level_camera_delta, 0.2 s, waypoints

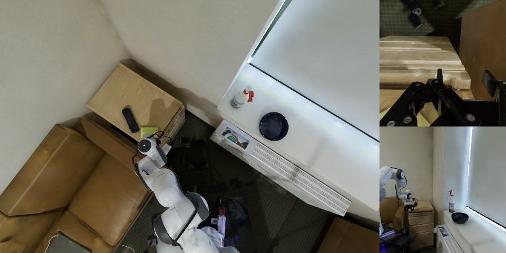R -225 1383 60, 0 100 -3, -56 -2 -83, 62. Camera 1373, 1 99 16, 100 -1 0

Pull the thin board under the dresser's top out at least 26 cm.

R495507510503499500499
